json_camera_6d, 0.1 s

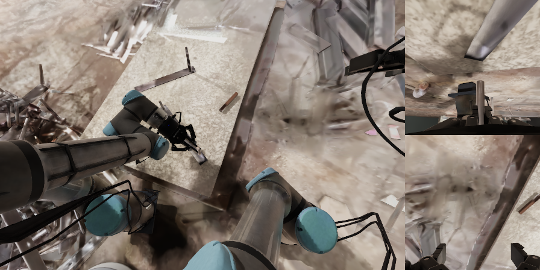R 398 -153 401, 9 -11 99, -100 -5 8, 88. L -25 57 667, 76 61 21, 55 -78 28, 11. Camera 758, -5 -37 -93
{"right": {"position": [0.398, -0.153, 0.401], "rotation": [-0.040, 0.992, 0.119, -0.995, -0.050, 0.081], "gripper": 0.088}, "left": {"position": [-0.025, 0.057, 0.667], "rotation": [-0.337, 0.096, 0.937, 0.553, -0.785, 0.279], "gripper": 0.011}}

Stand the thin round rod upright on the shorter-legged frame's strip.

{"right": {"position": [0.398, -0.153, 0.401], "rotation": [-0.040, 0.992, 0.119, -0.995, -0.050, 0.081], "gripper": 0.088}, "left": {"position": [-0.024, 0.064, 0.683], "rotation": [-0.338, 0.098, 0.936, 0.553, -0.784, 0.282], "gripper": 0.000}}
